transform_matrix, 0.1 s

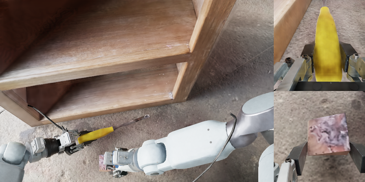R 248 82 55, 10 49 -87, 99 -14 3, 61. L 356 142 57, 24 -85 -47, -97 -26 -2, 31. Camera 103 -3 1212, 34 -3 -94, -10 -99 0
right matrix: 0.108 0.989 0.100 0.248 0.860 -0.143 0.489 0.082 0.498 0.033 -0.866 0.055; gripper: 0.061
left matrix: 0.103 -0.965 0.240 0.356 -0.455 -0.260 -0.852 0.142 0.885 -0.021 -0.466 0.057; gripper: 0.031

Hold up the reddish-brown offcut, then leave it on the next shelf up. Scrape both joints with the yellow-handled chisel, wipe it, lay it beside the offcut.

right matrix: -0.021 0.998 0.066 0.240 0.874 -0.013 0.486 0.059 0.486 0.068 -0.872 0.069; gripper: 0.020
left matrix: 0.050 -0.957 0.286 0.383 -0.446 -0.277 -0.851 0.125 0.894 -0.085 -0.441 0.077; gripper: 0.000
